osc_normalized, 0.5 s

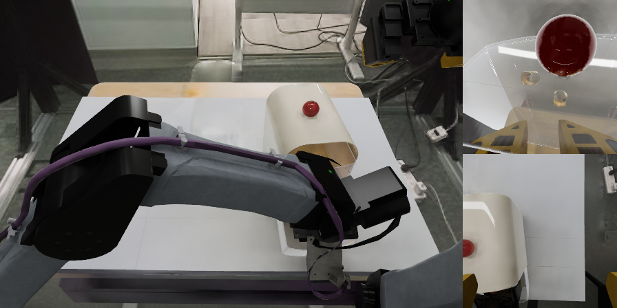R 280 -307 326, 49 2 -87, 3 -100 -1, 93. L 194 -220 47, 51 -19 -84, 5 98 -20, 19. Camera -122 -63 566, 68 1 -74, 1 -100 0

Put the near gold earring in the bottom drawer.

[0.000, 0.000, 0.000, 0.000, 0.000, 0.000, -1.00, -0.196, 0.170, 0.423, 0.003, 0.082, -0.015, -0.27]
